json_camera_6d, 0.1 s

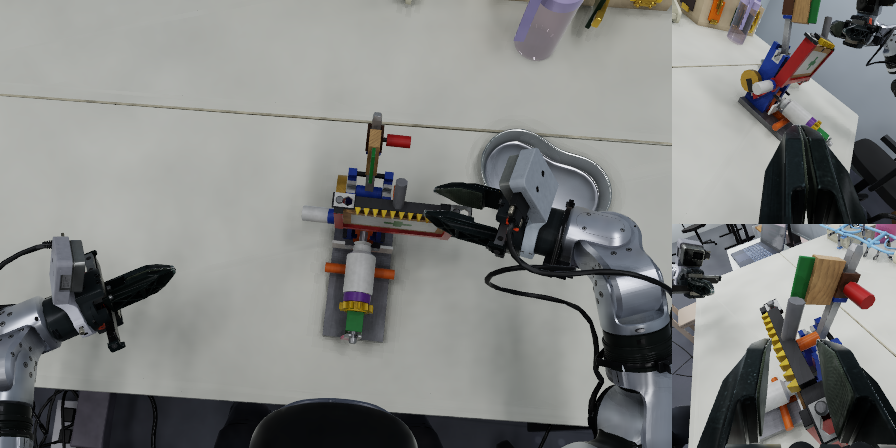R 107 -21 756, -91 -26 32, 39 -76 51, 29. L -187 54 803, 91 -39 13, 36 60 -71, 0. Camera 925, 0 -29 -96
{"right": {"position": [0.107, -0.021, 0.756], "rotation": [-0.108, -0.590, -0.800, 0.395, -0.764, 0.510], "gripper": 0.029}, "left": {"position": [-0.187, 0.054, 0.803], "rotation": [-0.198, -0.699, -0.687, 0.361, 0.600, -0.714], "gripper": 0.000}}

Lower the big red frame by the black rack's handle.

{"right": {"position": [0.106, -0.024, 0.753], "rotation": [-0.113, -0.578, -0.808, 0.394, -0.773, 0.497], "gripper": 0.030}, "left": {"position": [-0.190, 0.054, 0.803], "rotation": [-0.199, -0.694, -0.692, 0.369, 0.601, -0.709], "gripper": 0.000}}
